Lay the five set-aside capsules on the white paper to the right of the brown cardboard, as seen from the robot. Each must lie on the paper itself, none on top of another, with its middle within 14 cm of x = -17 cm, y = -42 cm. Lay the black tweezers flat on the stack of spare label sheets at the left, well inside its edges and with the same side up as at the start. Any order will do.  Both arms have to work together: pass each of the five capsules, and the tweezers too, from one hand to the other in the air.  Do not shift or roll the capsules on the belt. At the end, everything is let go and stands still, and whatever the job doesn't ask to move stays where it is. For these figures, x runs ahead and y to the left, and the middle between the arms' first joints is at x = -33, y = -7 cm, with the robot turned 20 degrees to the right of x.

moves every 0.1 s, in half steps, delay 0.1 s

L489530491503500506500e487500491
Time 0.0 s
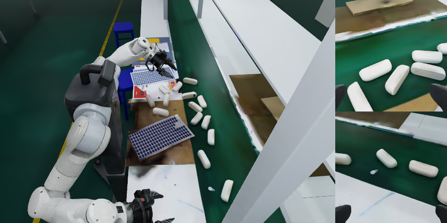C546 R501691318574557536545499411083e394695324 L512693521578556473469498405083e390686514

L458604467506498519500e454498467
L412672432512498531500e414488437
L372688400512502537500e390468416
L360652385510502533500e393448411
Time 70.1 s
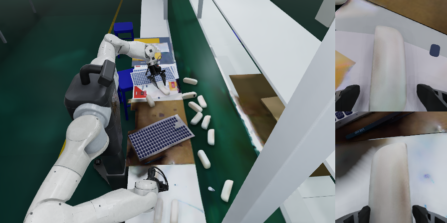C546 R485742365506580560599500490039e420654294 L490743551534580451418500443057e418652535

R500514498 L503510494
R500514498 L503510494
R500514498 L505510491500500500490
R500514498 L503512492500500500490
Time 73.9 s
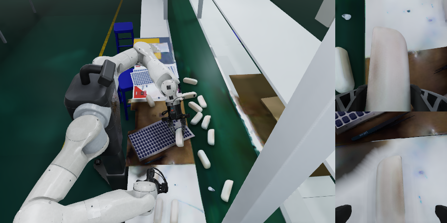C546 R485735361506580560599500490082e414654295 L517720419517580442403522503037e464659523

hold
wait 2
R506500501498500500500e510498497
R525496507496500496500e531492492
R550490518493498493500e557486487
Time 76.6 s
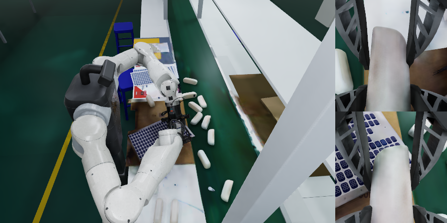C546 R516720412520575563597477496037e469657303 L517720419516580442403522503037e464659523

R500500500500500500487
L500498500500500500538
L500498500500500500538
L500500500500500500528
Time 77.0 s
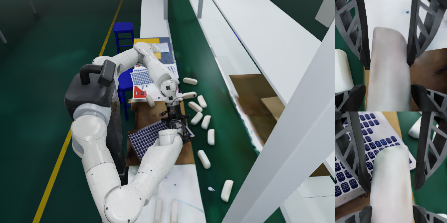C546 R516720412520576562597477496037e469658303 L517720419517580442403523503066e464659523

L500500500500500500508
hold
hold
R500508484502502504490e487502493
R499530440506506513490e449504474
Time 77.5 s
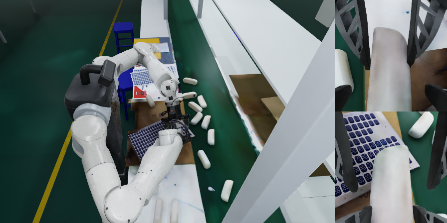C546 R516720411519575563598478496037e465657302 L517720419517580442403523503073e464659523

R490558376506512521490e404500457
R470578320503514526490e376480452
R441580295495510525490e375456462
R430562311486506522490e399444477
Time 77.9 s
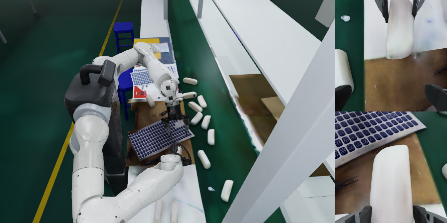C546 R510733379511576564599494490037e448654295 L517720419517580442403523503073e464659523

R443536372488502515490e439458491
R474514447495500507490e475480497
R495504491
hold
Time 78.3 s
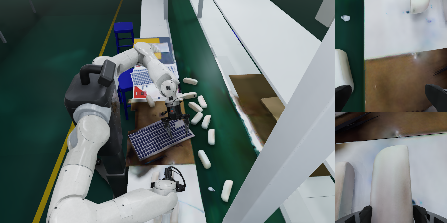C546 R503738363507580560599500489037e438648293 L517720419517580442403523503073e464659523

hold
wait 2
L501504510e494500505
L508512537498496504500e478496515
L517524579497488508500e455494527
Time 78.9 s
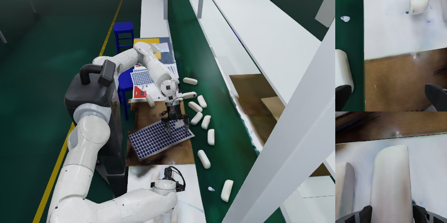C546 R503738363506580560599500489037e438648293 L517720422516580442402522503073e461658525

L521534616497484512500e434490538
L513542649496482515500e416486540
L502544681495478513500e398482540
L479544706495476513500e381478534
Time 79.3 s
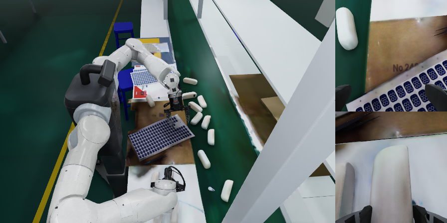C546 R503738363506580560599500489037e438648293 L519727451516579440401513490073e445656531

L450540719495476513500e374476524
L421536724497476510500e369474513
L394530715499476510500e371472499
L371522696501478508500e378472488
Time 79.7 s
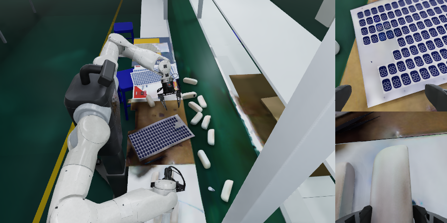C546 R503738363506580560599500489037e438648293 L503734496519578440403504474073e419650534

L358514669501480506500e387474477
L355508639503482506500e402476473
L367506608503486506500e422480471
L395504572503490506500e445488476
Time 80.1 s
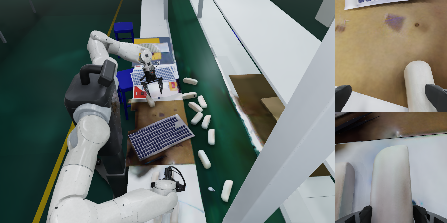C546 R503738363506580560599500489037e438648293 L475736525524579443407501463073e399646530

L436502541502494504500e468492486
L476500517e489498495
L494500505
hold
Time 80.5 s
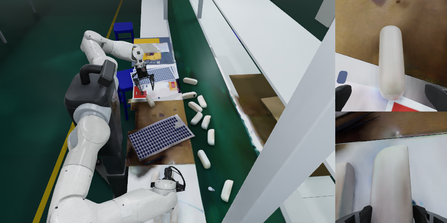C546 R503738363506580560599500489037e438648293 L467736530524580445408500461073e394644528

hold
hold
L498502498500500500483
L499506494500498500483
L499506492500498500490
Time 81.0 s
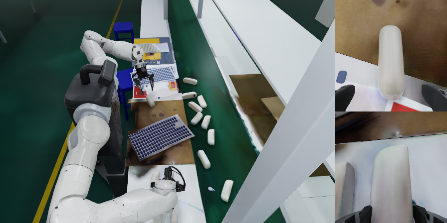C546 R503738363506580560599500489037e438648293 L467736530524580445408500461062e393644528

L499506492
L501506492
L501506492
L501506492
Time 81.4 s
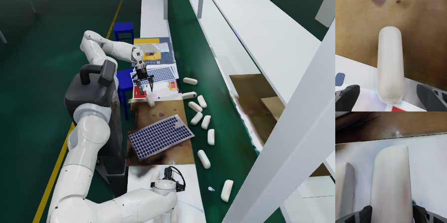C546 R503738363506580560599500489037e438648293 L467737529525580445408501460057e393644528

L499508492
L499506492500498502500
L499504494
hold
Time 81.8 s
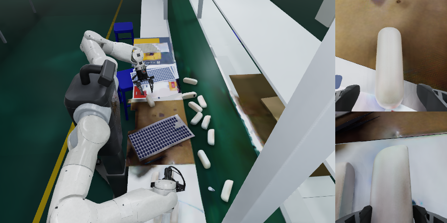C546 R503738363506580560599500489037e438649293 L467738527524580445409500459057e393644528

hold
hold
R500504500 L502508496
R500510500 L503516490
R500512500 L503516488
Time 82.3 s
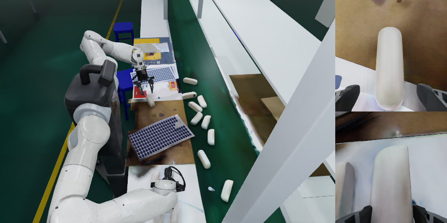C546 R503739363506580560599500490037e438649293 L468740527525580445409500459057e394644528

R498514500 L503510490
R498514500 L503508494
R498514500 L503510494
R500512500 L501510494
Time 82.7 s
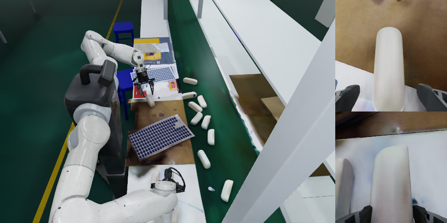C546 R503741363506580560599500490037e439650293 L468742525525580445409500459057e394645528

R500512500 L501508494
R498514500 L503510492
R498514498 L503512490
R498514498 L503514490500502500490
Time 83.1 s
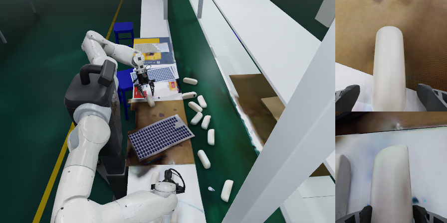C546 R503743363506580560599500490037e440651293 L469744524525580445409500459057e396645529

R500514500 L505514489500502500490
R498514500 L505514487498500500495
R498516500 L505516487
R500510500500502500516 L503510492500500500476
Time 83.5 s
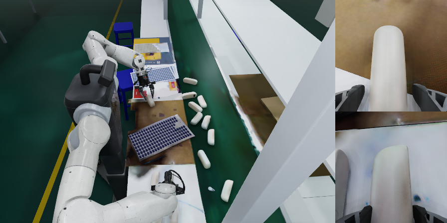C546 R503746363506580560599500490037e441651293 L470746522524580445409500459048e397645530

R500504500500500500516 L502502496500500500476
R498496500500500500512 L500496498500500500486
R498494500 L500492500500500500490
R500482496 L502482500500500500490
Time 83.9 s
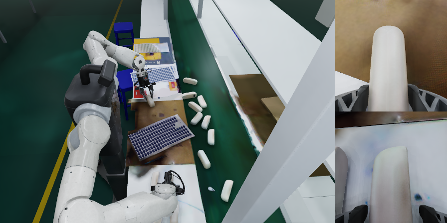C546 R503746363506580560599500489052e440651293 L470747521524580445409500459034e397645529

R499474492 L502474500500500500490
R501470490 L504470500
R501472490 L504470500
R501472492 L504470500
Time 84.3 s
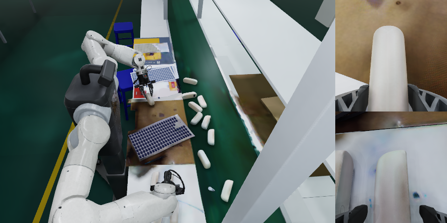C546 R502742361506580560599500489052e438649293 L469742521524580445409499459034e395645528

R501472492502500500531 L504470500
R499470492502500500531 L504468498
R501472492500502498518 L504470498
R502484496 L504482500
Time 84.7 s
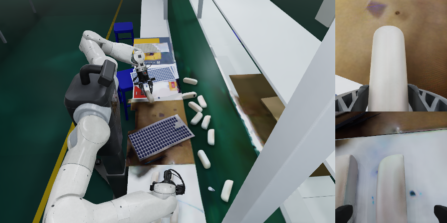C546 R502735359507580560599500489082e436647293 L469736521524580445409499459034e392644527

R500494500 L504494500
hold
L504498500
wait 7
L507500495e504502502
L532500480500504498490e517506510
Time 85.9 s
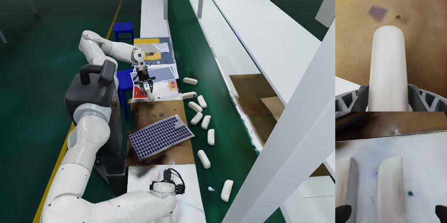C546 R502735359507580560599500489082e435646293 L470735521524580445409500459034e393644528

L563498457498508496490e536512520
L591498431497510494490e555516526
L606496409499512492490e572518528
L614490384499514492490e588520526
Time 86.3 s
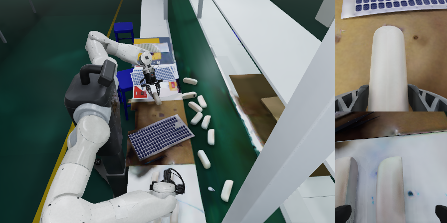C546 R502735359507580560599500489082e435646293 L485735511524579444407502463034e402647531

L613486362499516494490e601524523
L605482343499520494490e612526515
L593476328501522492490e618524507
L572474323503522490490e618522495
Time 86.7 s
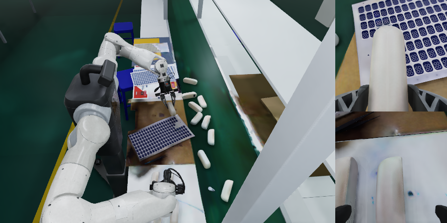C546 R502735359507580560599500489082e435646293 L509732482521578441404507474034e423651535

L550470321503522490490e617516485
L531468327503522492490e614512475
L512468340505522491490e607510468
L500468355507520489490e592508463
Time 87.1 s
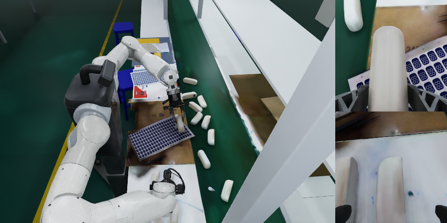C546 R502735359507580560599500489082e435646293 L520725442518579441402515491034e449655531

L488470377505518489490e578506463
L483474401503516492490e561504467
L484482431503512494490e543502473
L489488459504506496490e526500483
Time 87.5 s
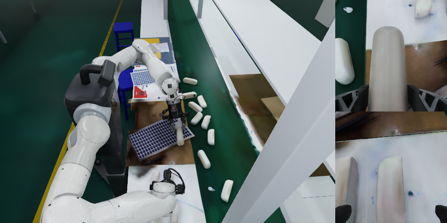C546 R502735359507580560599500489082e435646293 L517720421516580442402521502034e463656524

L494496485e509500495
L500498496
hold
hold
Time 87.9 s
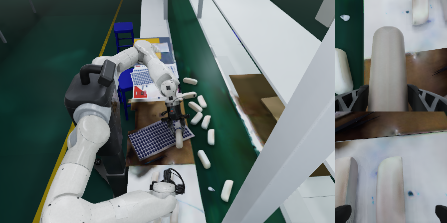C546 R502735359507580560599500489082e436647293 L517720419516580442403522503034e465656523

hold
R508498515e510508501
R529492559504500496500e532526502
R551482615507498487500e561544507
R558468654508494483500e586554514
R550454671506490481500e602554527
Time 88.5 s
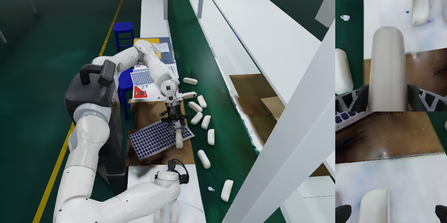C546 R511732379513578562599493488082e446653295 L517720419516580442403522503034e465656523

R535444669502490480500e607544536
R519442651500488480500e599530543
R505452614498488482500e581518541
R500468568497492488500e549508527
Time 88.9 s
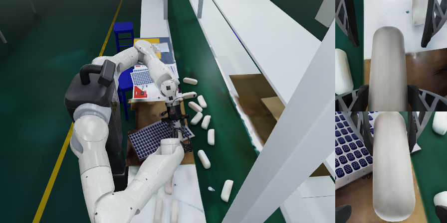C546 R517722408519576562598480495082e463660301 L517720419516580442403522503034e465656523

R499486528499496494500e519502512
R501496508
hold
hold
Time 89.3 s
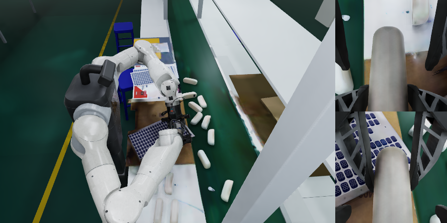C546 R516720412520576562597477497082e468661304 L517720419516580442403522503034e465656523

hold
R500500500500500500460
R500500500500500500460
R500500500500500500460
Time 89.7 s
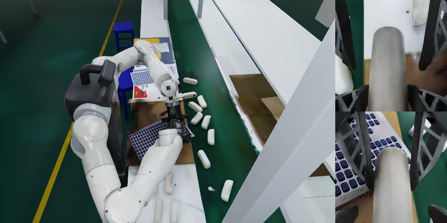C546 R516720412520576562597477497050e468661304 L517720419516580442403522503034e465656523

R500500500500500500474
R500500500500500500487
R500500500500500500490
R500500500500500500490
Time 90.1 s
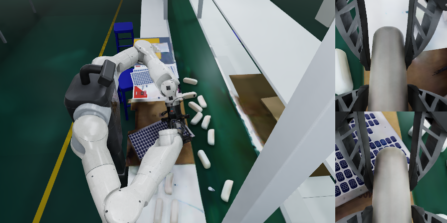C546 R517720412520576562597477497034e468661303 L517720419516580443403522503034e465656523

R500500500500500500490
L500500500500500498540
L500500500500500498540
L496500500498500500530
L498500500498500502510
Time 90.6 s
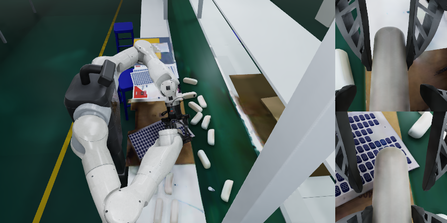C546 R517720412520576562597477497034e468661303 L517720419517580442403523503068e465656523

hold
hold
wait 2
R501504494e500498500
R506514479498500504490e496490496
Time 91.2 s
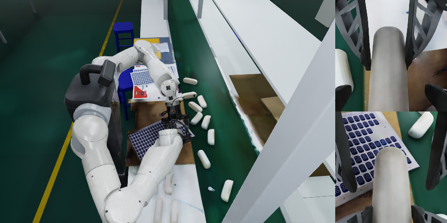C546 R516720412520575563597477497034e468660303 L517720419516580442403522503073e465656523

R513528456495500509490e493480493
R523536433493502511490e486470487
R524542413493504513490e480466484
R526544394495508513490e472466483
